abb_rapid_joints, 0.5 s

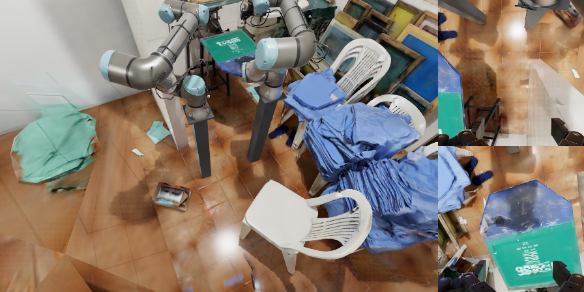R joints 75 -133 127 -107 -94 -5, 315 -221 318, 36 -17 -92, 21 97 -10, 88. L joints 48 -134 126 -96 -83 -47, 299 207 297, 25 -6 -97, -10 99 -9, 88. Camera -914 440 999, 52 -19 -83, -34 -94 0
T_ROB_R: MoveAbsJ [74.7,-133.1,127.1,-107.3,-94.5,-4.6], vmax, fine, tool0;
T_ROB_R: g_MoveTo 87.6;
T_ROB_L: MoveAbsJ [48.5,-133.6,125.9,-95.6,-83.1,-46.8], vmax, fine, tool0;
T_ROB_L: g_MoveTo 87.6;

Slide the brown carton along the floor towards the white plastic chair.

T_ROB_R: MoveAbsJ [82.4,-132.6,130.6,-109.3,-99.2,4.5], vmax, fine, tool0;
T_ROB_L: MoveAbsJ [51.9,-134.9,129.4,-97.0,-86.2,-45.2], vmax, fine, tool0;
